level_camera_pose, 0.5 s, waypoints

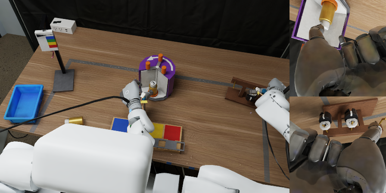R 491 923 690, -16 88 44, -93 1 -37, 93, tips -35 -103 244, -33 -216 245, -3 -139 141, 17 -141 135, 35 -148 125. L 1 978 744, 40 76 51, -77 -3 64, 45, tips -64 138 225, -62 194 226, -30 149 127, -9 151 124, 10 157 116. Camera 1093, 0 81 58, 100 0 0
R623731422484588544407501463093t500500500i500500500m500500500r500500500l500500500 L500745436540576551423497564045t500500500i500500500m500500500r500500500l500500500

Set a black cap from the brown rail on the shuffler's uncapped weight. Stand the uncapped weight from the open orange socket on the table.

R644742415494582556401500490095 L500745436540576551423497564048
